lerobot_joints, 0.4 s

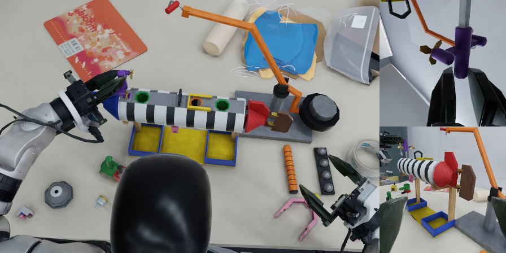R joints 26 -63 -10 3 87 -34 71, 207 -258 191, 68 70 21, 71 -70 0, 81. L joints -43 79 -9 -11 97 -19 26, 349 116 288, 64 -77 1, 77 64 1, 13. Camera -101 -28 893, 50 1 -87, 3 -100 0
{"right_j1.pos": 25.8, "right_j2.pos": -62.8, "right_j3.pos": -10.1, "right_j4.pos": 3.5, "right_j5.pos": 87.2, "right_j6.pos": -34.3, "right_j7.pos": 71.1, "right_grip.pos": 99, "left_j1.pos": -43.2, "left_j2.pos": 79.4, "left_j3.pos": -9.4, "left_j4.pos": -11.4, "left_j5.pos": 96.8, "left_j6.pos": -18.7, "left_j7.pos": 26.0, "left_grip.pos": 16}

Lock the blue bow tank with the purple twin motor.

{"right_j1.pos": 25.8, "right_j2.pos": -62.8, "right_j3.pos": -10.1, "right_j4.pos": 3.5, "right_j5.pos": 87.2, "right_j6.pos": -34.3, "right_j7.pos": 71.1, "right_grip.pos": 100, "left_j1.pos": -42.3, "left_j2.pos": 80.8, "left_j3.pos": -12.9, "left_j4.pos": -11.7, "left_j5.pos": 96.3, "left_j6.pos": -14.7, "left_j7.pos": 26.0, "left_grip.pos": 8}
